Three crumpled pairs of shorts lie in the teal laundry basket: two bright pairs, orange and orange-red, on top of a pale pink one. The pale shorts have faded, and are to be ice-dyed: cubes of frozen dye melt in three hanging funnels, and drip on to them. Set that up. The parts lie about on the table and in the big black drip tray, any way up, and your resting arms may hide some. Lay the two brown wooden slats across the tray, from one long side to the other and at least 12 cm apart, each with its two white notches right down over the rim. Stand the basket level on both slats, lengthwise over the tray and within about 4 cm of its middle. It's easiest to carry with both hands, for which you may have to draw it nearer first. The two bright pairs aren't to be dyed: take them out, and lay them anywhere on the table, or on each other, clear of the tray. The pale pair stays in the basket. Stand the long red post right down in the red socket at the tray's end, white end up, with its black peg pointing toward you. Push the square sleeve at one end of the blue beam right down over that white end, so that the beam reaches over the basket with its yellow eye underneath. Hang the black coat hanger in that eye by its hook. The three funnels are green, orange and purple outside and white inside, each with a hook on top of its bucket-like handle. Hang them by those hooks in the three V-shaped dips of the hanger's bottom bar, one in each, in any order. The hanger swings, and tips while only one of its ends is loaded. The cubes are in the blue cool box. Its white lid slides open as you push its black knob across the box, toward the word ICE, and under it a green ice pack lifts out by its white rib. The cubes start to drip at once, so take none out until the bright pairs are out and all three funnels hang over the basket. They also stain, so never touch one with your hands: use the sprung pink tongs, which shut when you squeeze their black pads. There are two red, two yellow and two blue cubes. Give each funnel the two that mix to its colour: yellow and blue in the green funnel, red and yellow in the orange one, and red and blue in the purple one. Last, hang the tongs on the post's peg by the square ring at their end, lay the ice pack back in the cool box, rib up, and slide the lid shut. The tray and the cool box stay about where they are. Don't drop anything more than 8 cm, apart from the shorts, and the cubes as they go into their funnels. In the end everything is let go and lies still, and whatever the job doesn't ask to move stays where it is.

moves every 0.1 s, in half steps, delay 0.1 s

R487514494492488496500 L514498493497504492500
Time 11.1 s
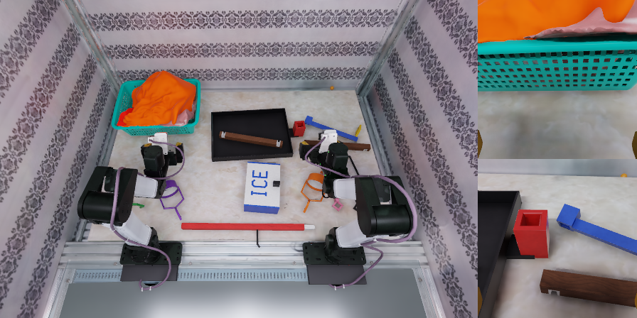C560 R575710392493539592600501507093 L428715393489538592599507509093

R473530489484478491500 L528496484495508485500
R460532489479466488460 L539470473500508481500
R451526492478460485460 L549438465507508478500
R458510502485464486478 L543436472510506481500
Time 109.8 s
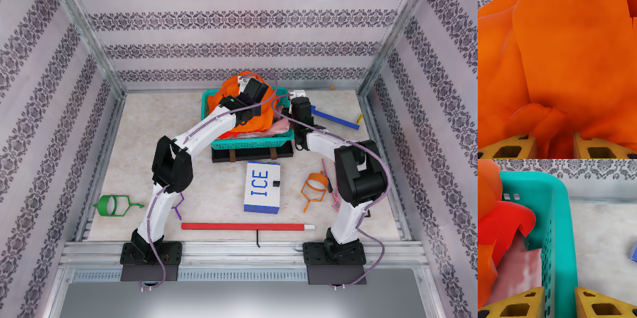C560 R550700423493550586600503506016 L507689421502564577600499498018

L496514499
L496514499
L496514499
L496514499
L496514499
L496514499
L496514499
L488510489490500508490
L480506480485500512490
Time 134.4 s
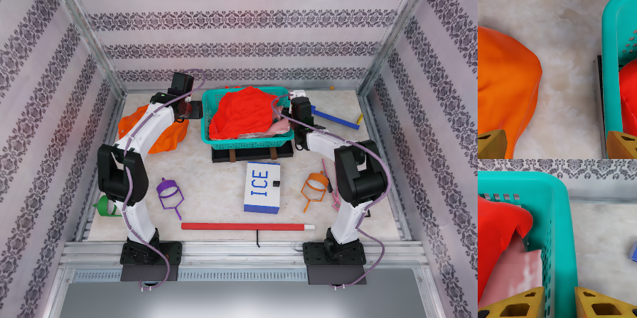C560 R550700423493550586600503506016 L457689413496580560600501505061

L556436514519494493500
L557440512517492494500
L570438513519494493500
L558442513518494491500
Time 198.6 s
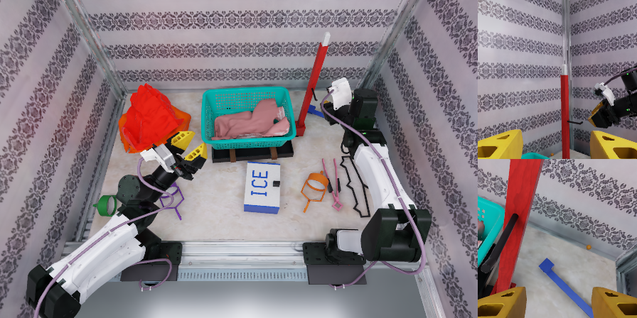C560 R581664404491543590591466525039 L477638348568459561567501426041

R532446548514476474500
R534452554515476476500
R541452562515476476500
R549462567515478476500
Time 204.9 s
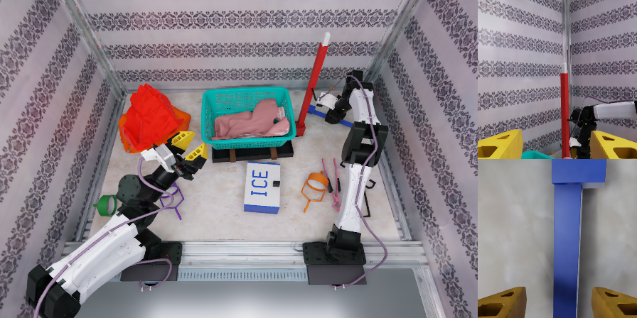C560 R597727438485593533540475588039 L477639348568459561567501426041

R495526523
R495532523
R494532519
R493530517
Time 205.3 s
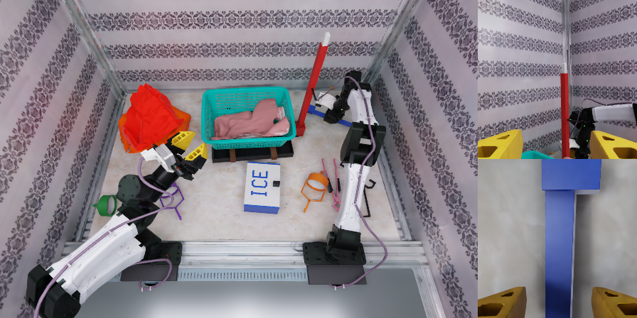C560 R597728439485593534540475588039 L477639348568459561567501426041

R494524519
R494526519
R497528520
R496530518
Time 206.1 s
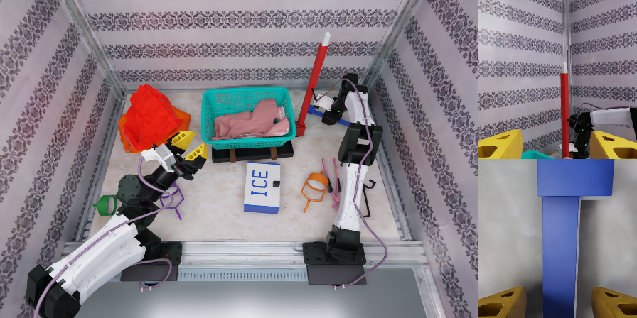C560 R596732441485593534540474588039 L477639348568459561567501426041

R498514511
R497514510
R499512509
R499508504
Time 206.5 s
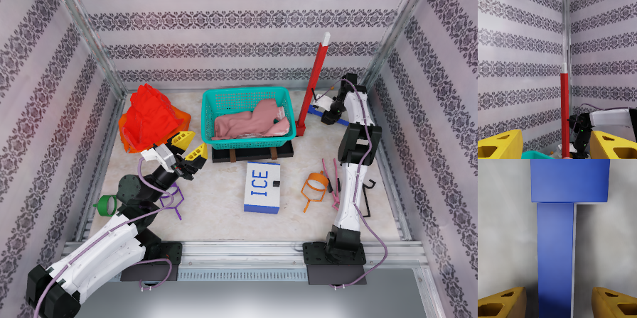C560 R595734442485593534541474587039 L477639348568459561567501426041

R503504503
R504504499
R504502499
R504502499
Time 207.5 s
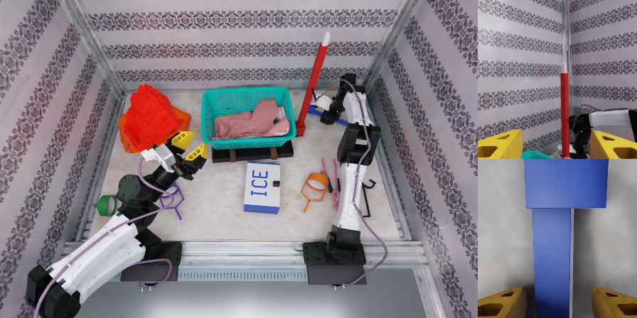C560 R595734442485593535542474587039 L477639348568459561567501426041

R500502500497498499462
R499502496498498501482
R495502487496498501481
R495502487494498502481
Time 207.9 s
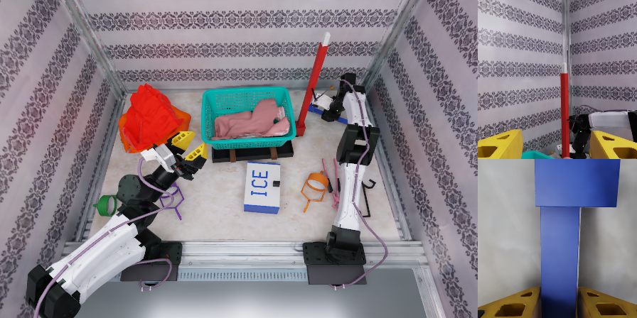C560 R596734444487592536542472586020 L477639348568459561567501426041

R495502487
R495502487
R496500489
R497500491
R497500491
R497500491
R497500491
R497500491
R494480483
R493460475
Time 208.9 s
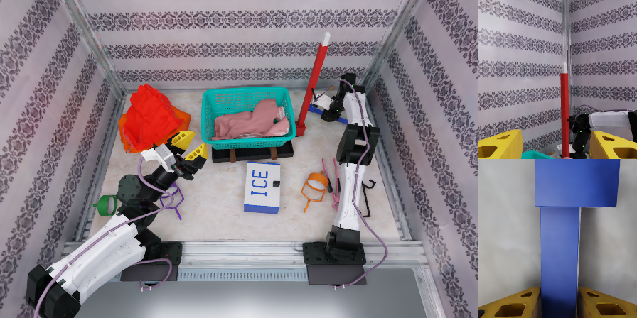C560 R596734444487592536542472587020 L477639348568459561567501426041

R487446469492504507490
R484434472491510512490
R483402493504524518490
R483372512516536522490
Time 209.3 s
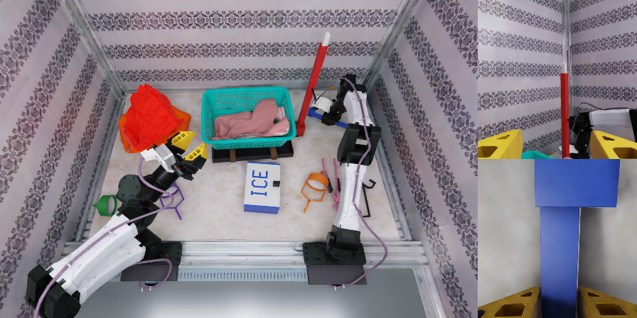C560 R594733435483596524544486589020 L477639348568459561567501426041

R486338526530546523490
R491352533532536518490
R491342533535540520490
R492344531535544521490
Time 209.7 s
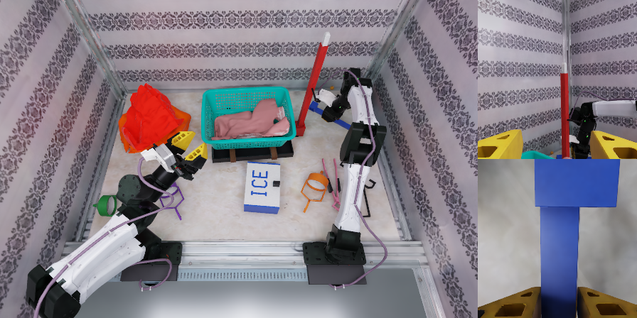C560 R592719434480593530559488579020 L477639348568459561567501426041

R491338522535550526490
R494358532536538519490
R496344536543538521490
R495340534544542523490
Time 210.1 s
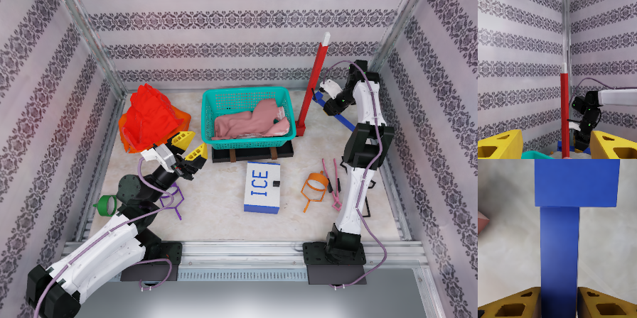C560 R591707430478591534573492568020 L477639348568459561567501426041

R495330521545548526490
R498348530545538520490
R499340528548538521490
R499338526549542523490
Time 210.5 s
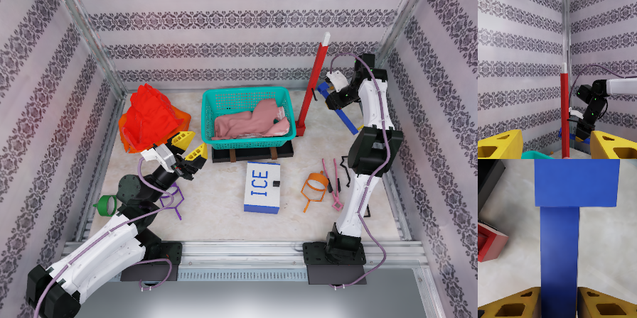C560 R589692427478587545586495551020 L477639348568459561567501426041

R498334511547548526490
R500352519545536518490
R502342516549538519490
R501342515550542521490
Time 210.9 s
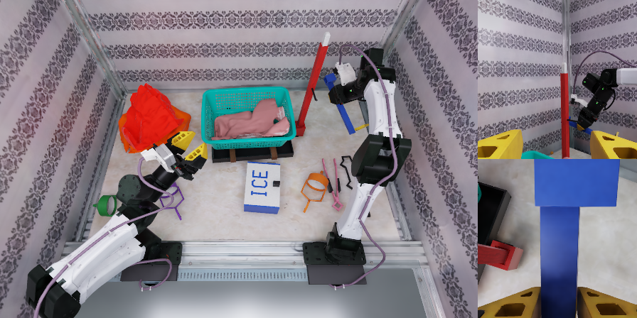C560 R588679423479582554594501535020 L477639348568459561567501426041

R498336501550546527490
R500352511547536519490
R501344508549538519490
R500346506550542521490
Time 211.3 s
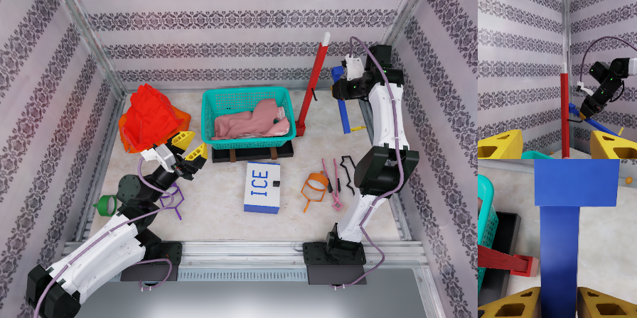C560 R587667418480576562598510519020 L477639348568459561567501426041

R496342495551546524490
R494330489557548529490
R501348504554538519490
R501348504554540521490
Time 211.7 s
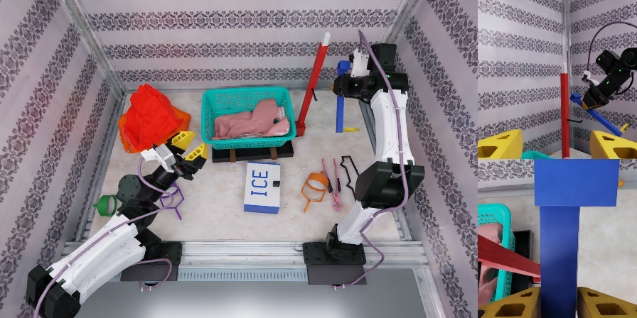C560 R584657411484569570598521502020 L477639348568459561567501426041

R499350504556540525490
R492344496558544530490
R497352503557534522490
R492342503562534525490
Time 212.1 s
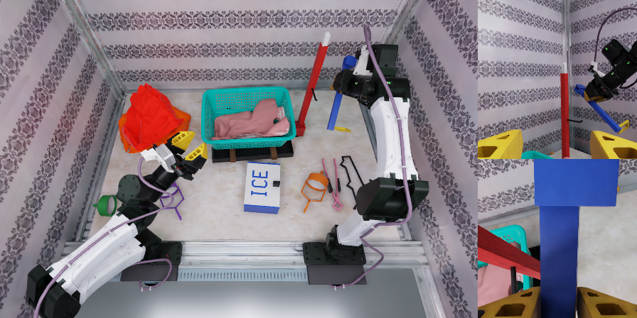C560 R581648407488562577594532489020 L477639348568459561567501426041

R488342502564534530490
R475338496566536536490
R486348503561528529490
R485338501565528532490
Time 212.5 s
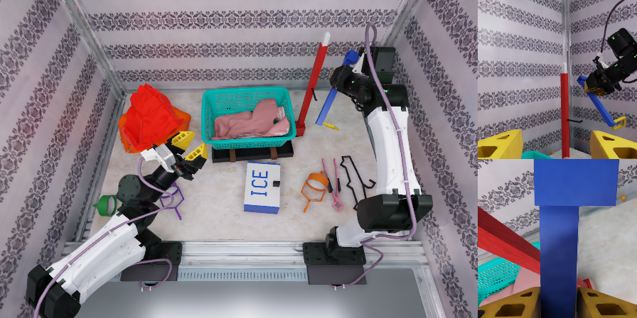C560 R575641404490553584588544483020 L477639348568459561567501426041

R481340500567528538490
R466338495569528544490
R475348496563522535490
R482342496565522539490
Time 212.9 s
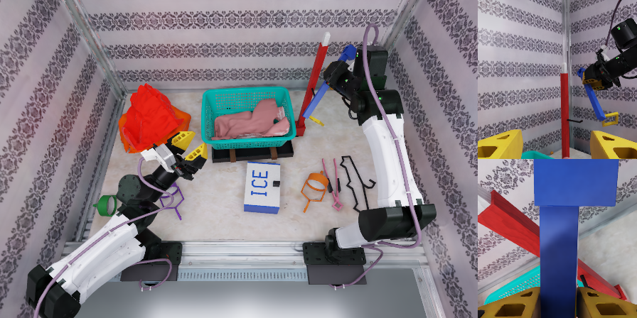C560 R568634403489543589580557482020 L477639348568459561567501426041

R480340497566522542490
R489354498560520536490
R478352497562518542490
R482348496564520547490
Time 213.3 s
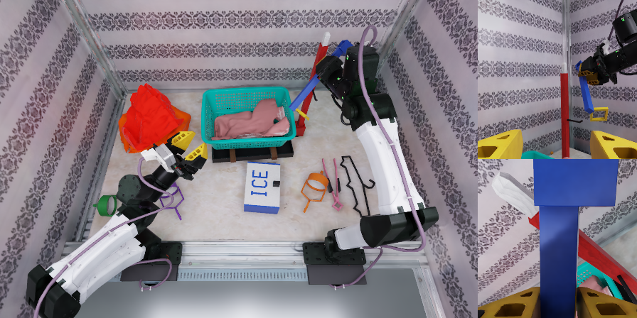C560 R563629403490536593573567483020 L477639348568459561567501426041

R477344500566522555490
R486352496561518546490
R494350500560522551490
R495358510559524553490
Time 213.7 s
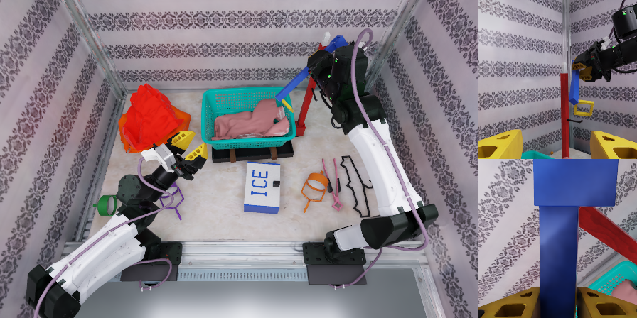C560 R557625404490525596561578486020 L477639348568459561567501426041

R486362520559524560490
R485372535558526562490
R490384548555528565490
R495388551556530567490
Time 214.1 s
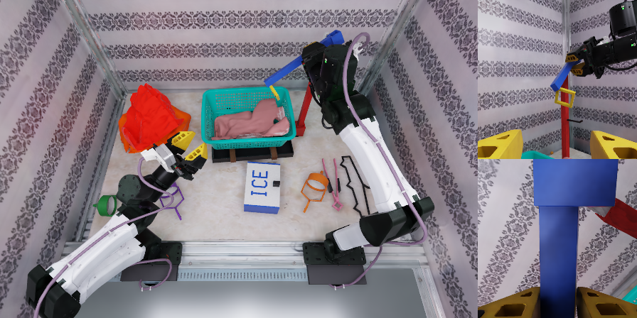C560 R551621408494516599546588489020 L477639348568459561567501426041

R501378544560530566490
R509368526559528560490
R515370518558524556490
R514378514554520551490
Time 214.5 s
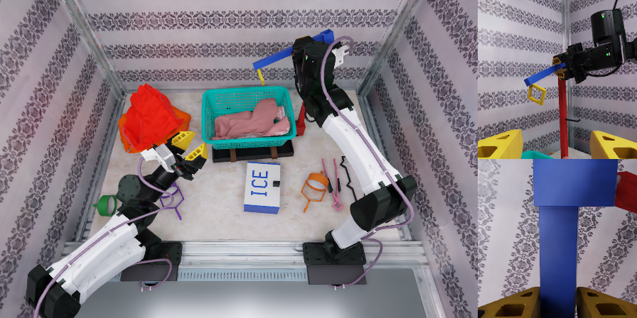C560 R548621417504508600527596491020 L477639348568459561567501426041

R512390515551518548490
R508398512547516543490
R508402506545512537490
R508408504542510536490
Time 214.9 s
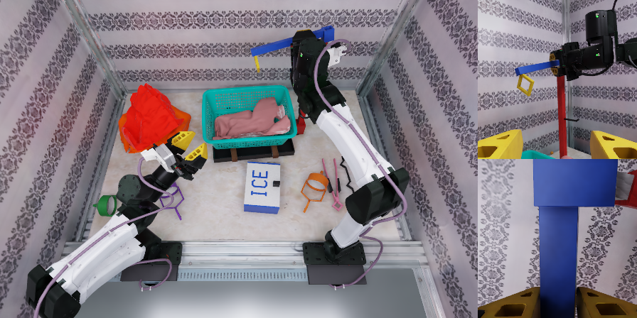C560 R547619420510502599517598496020 L477639348568459561567501426041

R506412504542510534490
R505416507541510537490
R505418507540510535490
R505420502539508531490
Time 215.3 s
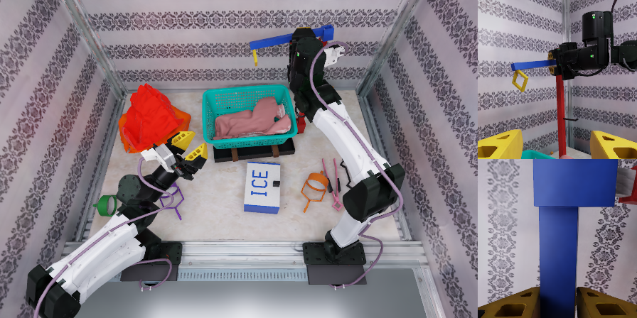C560 R547618422513499599512599499020 L477639348568459561567501426041

R506422498535506526490
R506422494534504524490
R506424494533504522490
R506424494533504522490
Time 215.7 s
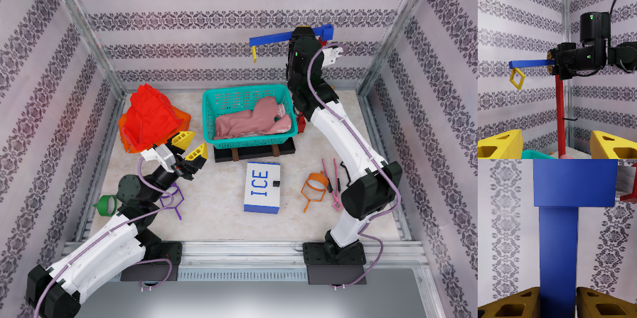C560 R547618422515498599510600501020 L477639348568459561567501426041

R506424494533504522490
R506426492531502521490
R505430490529500517490
R505438490526500514490
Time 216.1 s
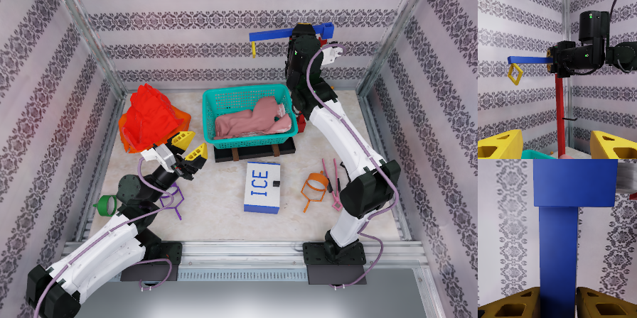C560 R547614423517494598504600506020 L477639348568459561567501426041

R505452490520500510490
R504466492515500507490
R502476495510500505490
R502484495505500502490
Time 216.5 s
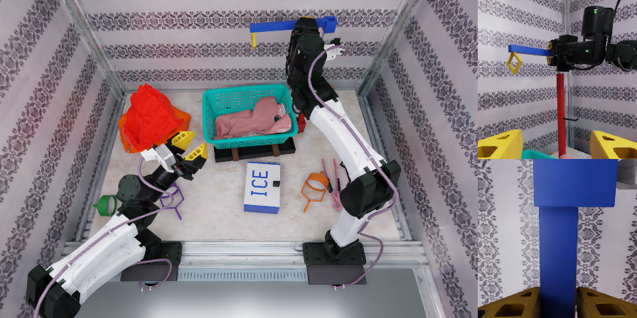C560 R547610422517487598500599513020 L477639348568459561567501426041

R501492497
hold
hold
hold
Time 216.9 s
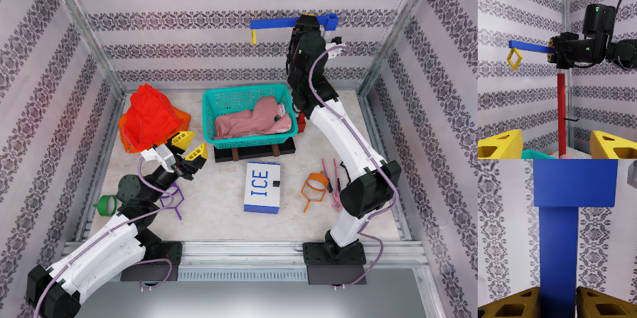C560 R548608422517485597499599515020 L477639348568459561567501426041

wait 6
R502504506500498500490
R504504511500496500490
R505504513
R502504516500492500490
R505506521500490500490
R504510524500490500490
R501514521497492499490
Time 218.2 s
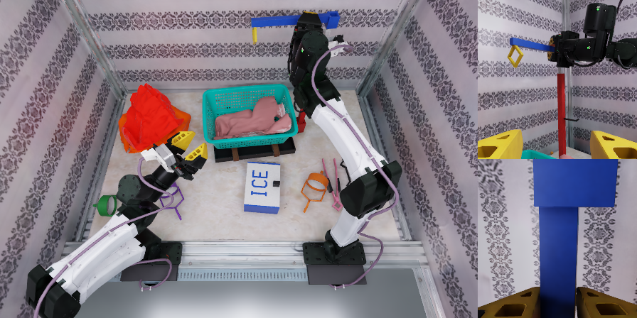C560 R549607423515484597498599517020 L477639348568459561567501426041

R496514518497492499490
R495512515497494499490
R496512512
R498512513
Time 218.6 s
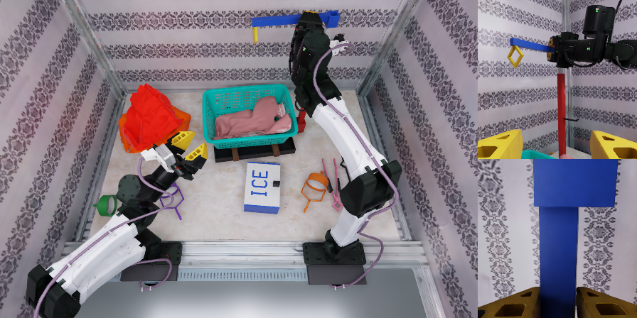C560 R548607424514484598497599517020 L477639348568459561567501426041

R498514513
R500512511
R500510506
R499506503
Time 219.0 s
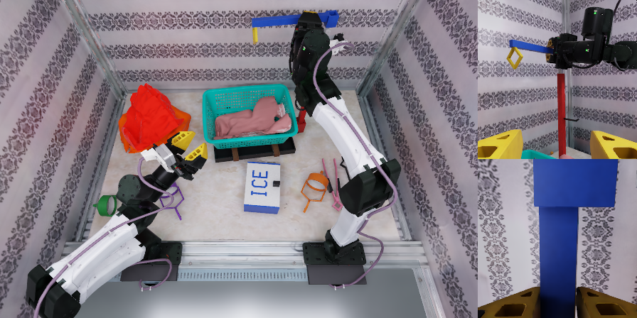C560 R548608425513485598497599516020 L477639348568459561567501426041

R498504501
hold
hold
hold
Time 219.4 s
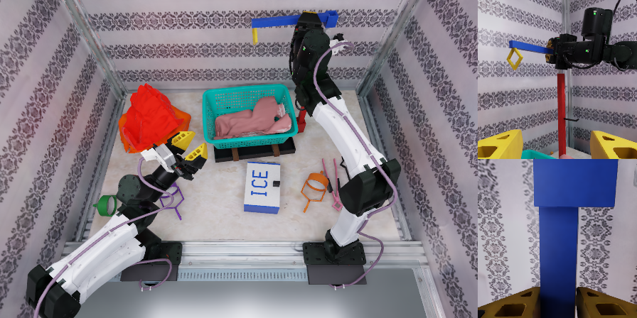C560 R548608425512485598498599515020 L477639348568459561567501426041

hold
R502502499503500501490
R502502499507500502490
R502510499505500502490
R504514499506500504490
R505508496506500504490
R506502494508500506490
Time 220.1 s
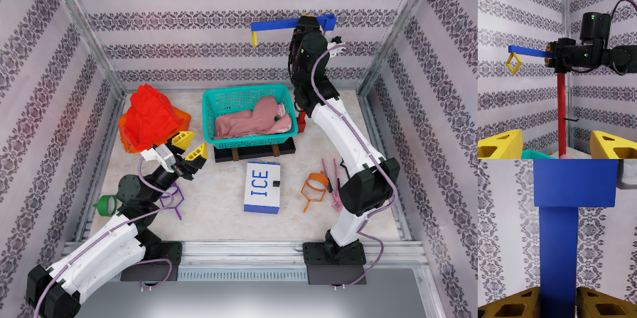C560 R548612426512486598498599514019 L477639348568459561567501426041

R507498489508500506490
R507496489508500506490
R508494487510500505490
R507490485510500505490
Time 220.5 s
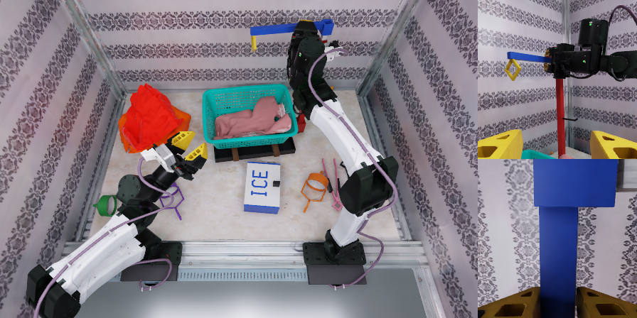C560 R548616427512488598497599513019 L477639348568459561567501426041

R509486484510500505490
R508482482512500504490
R510482481513500506490
R510482480513500506490
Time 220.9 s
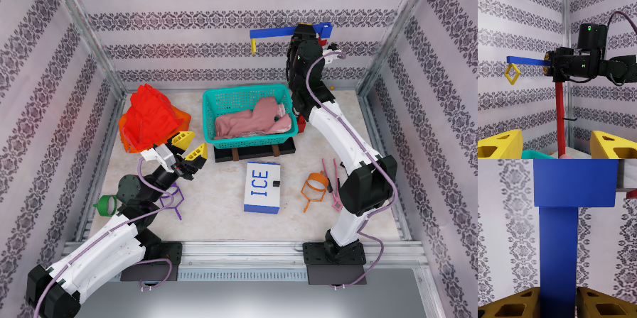C560 R547618427512487598497599513019 L477639348568459561567501426041

R510486480510500505490
R510490480510500505490
R510488480508500504490
R510490480508500504490
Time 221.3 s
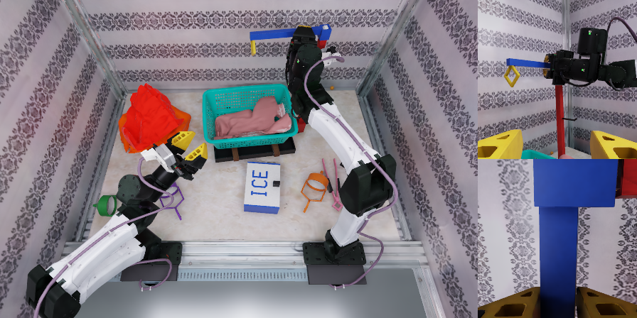C560 R547620428512486598497599514019 L477639348568459561567501426041

R510490480508500504490
R510492480508500504490
R510498481505500502490
R508504482
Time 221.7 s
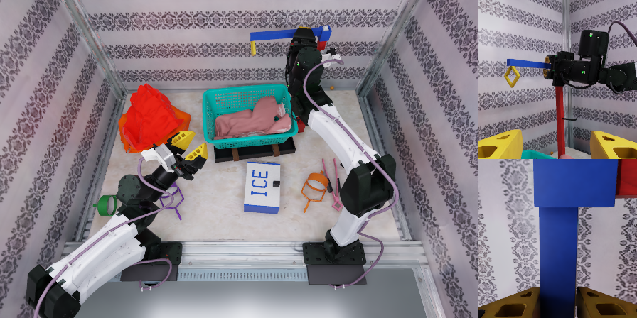C560 R547620427512484598496599517019 L477639348568459561567501426041

R509506484
R508514487
R506520487496500499490
R507524489
